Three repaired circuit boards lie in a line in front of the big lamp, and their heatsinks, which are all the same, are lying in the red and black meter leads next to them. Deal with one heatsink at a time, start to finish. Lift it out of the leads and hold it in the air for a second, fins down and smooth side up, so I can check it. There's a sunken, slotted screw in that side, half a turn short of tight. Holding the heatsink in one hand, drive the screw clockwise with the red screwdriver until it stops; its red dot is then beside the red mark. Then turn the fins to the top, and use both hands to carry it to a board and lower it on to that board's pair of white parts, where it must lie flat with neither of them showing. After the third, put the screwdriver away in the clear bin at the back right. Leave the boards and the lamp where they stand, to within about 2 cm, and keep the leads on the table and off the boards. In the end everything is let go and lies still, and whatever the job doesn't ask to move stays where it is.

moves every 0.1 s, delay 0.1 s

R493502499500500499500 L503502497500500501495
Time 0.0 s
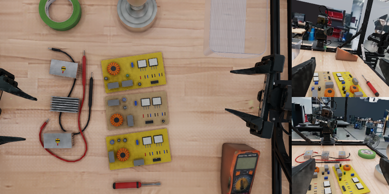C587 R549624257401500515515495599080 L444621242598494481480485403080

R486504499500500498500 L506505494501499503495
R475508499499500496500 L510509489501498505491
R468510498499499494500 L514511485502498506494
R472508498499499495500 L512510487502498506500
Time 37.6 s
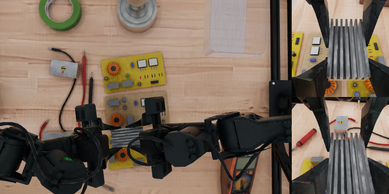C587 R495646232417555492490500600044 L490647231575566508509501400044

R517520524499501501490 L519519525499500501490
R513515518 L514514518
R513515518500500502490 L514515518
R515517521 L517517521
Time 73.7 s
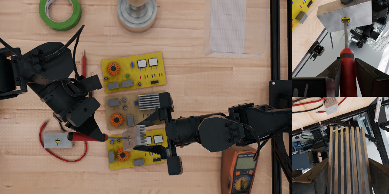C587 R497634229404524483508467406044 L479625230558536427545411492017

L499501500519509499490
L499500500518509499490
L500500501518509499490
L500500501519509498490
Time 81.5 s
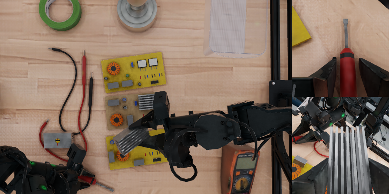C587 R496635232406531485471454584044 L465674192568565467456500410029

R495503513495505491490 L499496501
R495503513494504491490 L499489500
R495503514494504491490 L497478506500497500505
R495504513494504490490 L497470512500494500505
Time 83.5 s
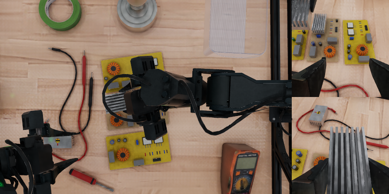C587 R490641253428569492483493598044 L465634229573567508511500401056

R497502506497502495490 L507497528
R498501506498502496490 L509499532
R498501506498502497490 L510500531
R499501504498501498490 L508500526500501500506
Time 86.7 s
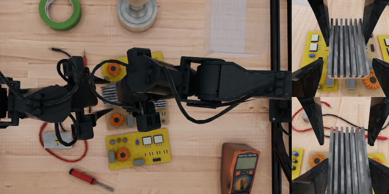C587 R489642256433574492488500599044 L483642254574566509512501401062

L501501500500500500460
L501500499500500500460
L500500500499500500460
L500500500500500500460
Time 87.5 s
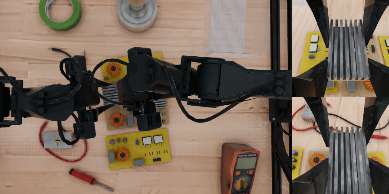C587 R490643257433574492488500599044 L484643256574566509512500401044

R516518521 L517517521
R518521525500499500490 L519519524500499501490
R518519524 L519520524
R513514518 L514515518
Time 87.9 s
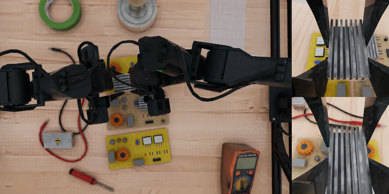C587 R497651266433574491486500599044 L491651265574567510513500401044

R514515518500499501490 L515514518
R515517522 L517517520499500501490
R514515519 L514514518
R512514517 L514514517
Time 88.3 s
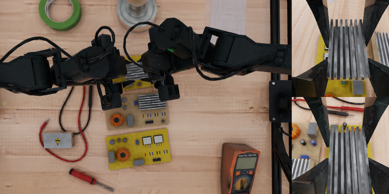C587 R503657274433573490486501599044 L497657272573568510514500401044

R512515517 L514516517
R511514516500500501490 L513514516
R508513511 L509513510500499501490
R506513508 L506513507
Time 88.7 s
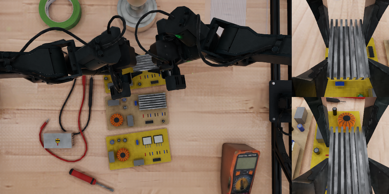C587 R507663279432573489486501599044 L502663278573568509514499401044

R503511506 L505512506
R502506505 L503508504
R500505502 L502507502
R499505501 L500508501
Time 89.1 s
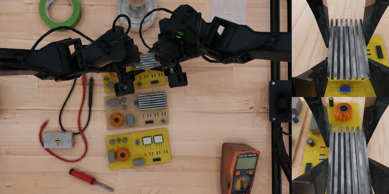C587 R509666281432573489486501599044 L503666279572568510514499401044

R499505501 L500507501
R499505501 L500506500
R499504501 L500505500
R499502501 L500504500
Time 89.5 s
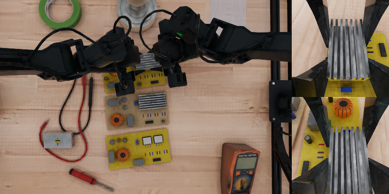C587 R509669281432573489486501599044 L503669279572568510514499401044

R499502501 L500503501
R499502501 L500505500
R499503500 L500504500
L500502500
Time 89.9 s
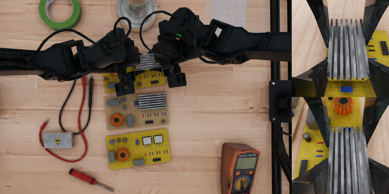C587 R509670281432573489486501599044 L503670280572568510514499401044

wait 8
R500501500 L501501500
L500502500
R500500500 L500500500
L500500500
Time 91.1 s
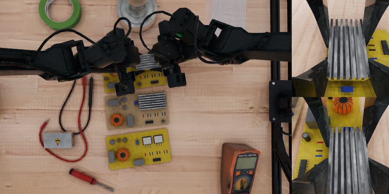C587 R509671281432573489486501599044 L503671280572568510514499401044

R501500500 L499500500
L498500500
hold
R501501500
R501502500 L499502499
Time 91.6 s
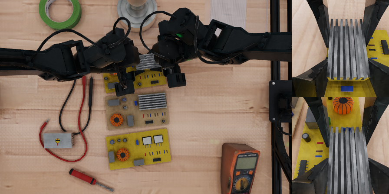C587 R508670281432573489486501599044 L503670280573568510514499401044

hold
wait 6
R500501500 L500501500
R500502500 L500503500
R500503500 L500503500
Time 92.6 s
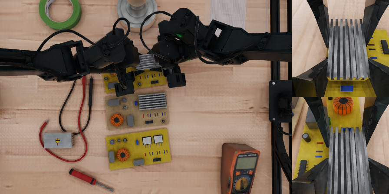C587 R508671281432572489486501599044 L503671280573568510514499401044

R500500500 L500500500
R500500500
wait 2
R500502500 L500502500
R500503500
R500502500
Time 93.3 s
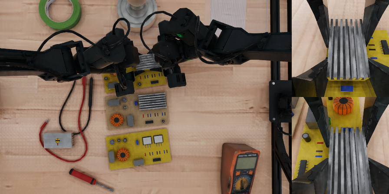C587 R508671281431572489485501599044 L503671280573568510514499401044

L500502501
hold
hold
R500501500500500500515 L500501500500500500515
R500501500500500500515 L500501500500500500515
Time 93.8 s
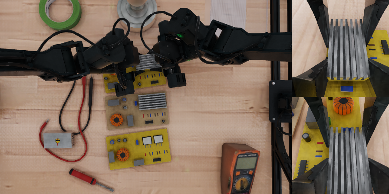C587 R508671281431572489485501599044 L503671280573568510514499401044

R500501500500500500513 L500501501500500500513
L501498501
R500497500 L499494501
R502495499 L499489500
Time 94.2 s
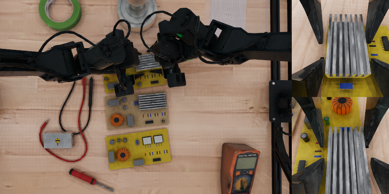C587 R508671281431572489486501599057 L502671279572568510514499401057

R503489499 L493482497
R503485500 L489477494
R503481497500500502500 L480482488500501501500
R504479493501499503500 L473489481
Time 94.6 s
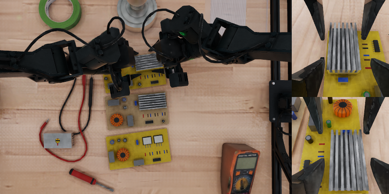C587 R510666281431572490486501599057 L498664277572569509513499401057

R503485493 L479494485500501501500
R502487491500499504500 L480496485500501501500
R502485486500499506500 L476497482500502501500
R502485485501499506500 L474500480
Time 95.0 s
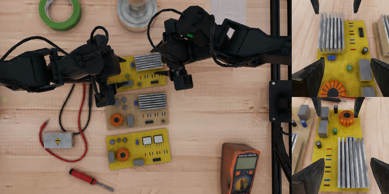C587 R511659277427568489485500599057 L488662269571570508511500401057

R501485483501499507500 L474499480500501501500
R501484481501499508500 L472498479500501501500
R500484481501498508500 L474498480500502501500
R501485481501498508500 L475499480500502501500
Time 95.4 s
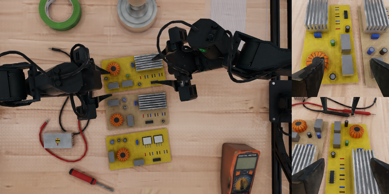C587 R511653270421560489483497599057 L477662261570571506509500400057

R501484479501498509500 L473498479500501501500
R501485481501499508500 L474499480499501501500
R501484482501499508500 L473499480499502501500
R502484480501499508500 L473498479500502501500
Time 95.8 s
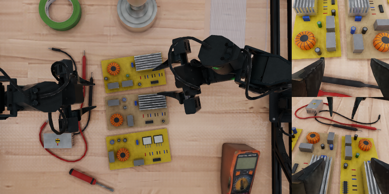C587 R511648263415552488482493598057 L467661253569572504506499400057

R502485481501499508500 L474499480
R501485481501499508505 L474499481500501502505
R501484481501499508505 L473498479499501501505
R501484481501498508500 L474498481500501501500
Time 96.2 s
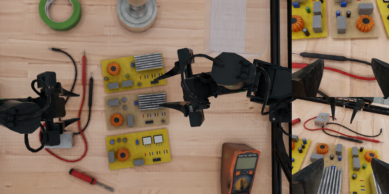C587 R511641254410542487481489598061 L455661245567574503504500400061

R502485481501498508500 L474499481500501501500
R502484480501499508500 L472499479500502501500
R501484481501499508500 L474499480499502501500
R501485483501499508500 L475498480499501501500
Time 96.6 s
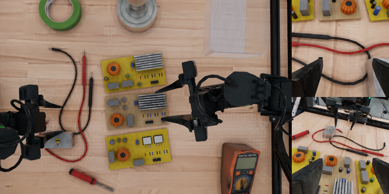C587 R512635247406532487481486597062 L445660237566575501502500400062

R502484481501499508500 L472499479500501502500
R502485481501499508500 L474499480
R501488487501499506500 L478498483499501501500
R501491490501499505500 L483498486
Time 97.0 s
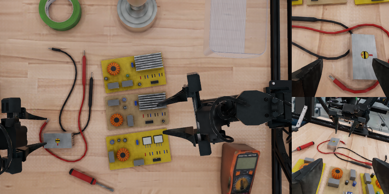C587 R512630240404523485481482597062 L434660229565576500500500400062

R501493492500499504500 L486498488
R501494493500500503500 L488498490499501500500
R501495496 L490499492
R501497496500500501500 L493500495
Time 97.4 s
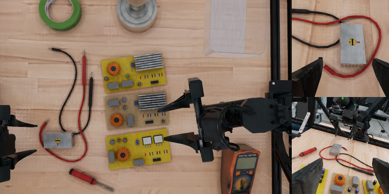C587 R512628237403520485481481596062 L429660226564577499498500400062

R500497497500499502500 L495499495
R500497497 L496498495
R500498497 L496499496
R500498498501500501500 L497499497
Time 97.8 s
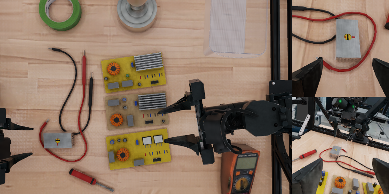C587 R512627236403518484481481596062 L427659224564577499498500400062

R500497498 L497500497500500501500
R500497498 L497499496
R500498498 L497499497
L498499498
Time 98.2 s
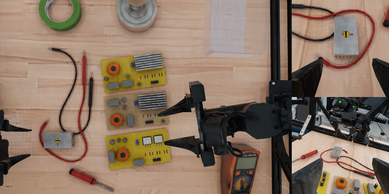C587 R512627235403518484481480596062 L426659223563577499498500400062

hold
hold
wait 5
L507506500502500499500
L514511500504500499500
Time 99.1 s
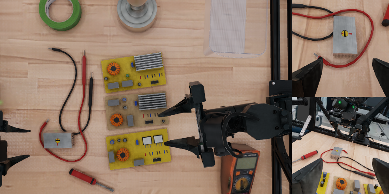C587 R512626235403517484481480596062 L427659223564577499499500400062

L518515500506501499500
L517515500505501499500
L514515500504500499500
L510512500503500500500
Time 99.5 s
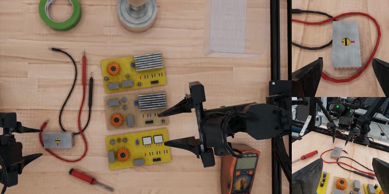C587 R512626235403517484481480596062 L433665223565576504498507400062

L507510500
L505509501
L503509501
L502507500
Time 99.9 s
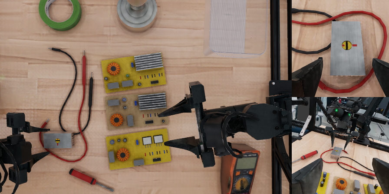C587 R512626235403517484481480596062 L436669223565576505499508400062

L502506500501500500500
L502505500
L501504501
L501504501
